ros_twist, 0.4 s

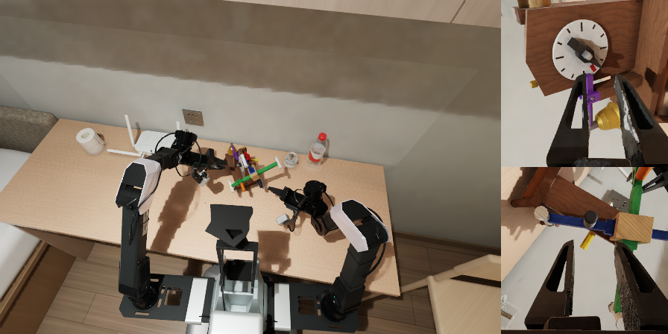R 342 -100 133, 52 80 -30, -20 46 87, 29. L 434 94 146, 17 -86 -48, -14 46 -87, 22. Camera -130 -29 989, 56 2 -83, 5 -100 2

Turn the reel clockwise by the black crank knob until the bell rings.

right_twist: {linear: {x: -0.007, y: -0.009, z: 0.003}, angular: {x: 0.00, y: 0.00, z: 0.00}}
right_gripper: {position: 0.029}
left_twist: {linear: {x: 0.000, y: 0.000, z: 0.000}, angular: {x: 0.00, y: 0.00, z: 0.00}}
left_gripper: {position: 0.022}
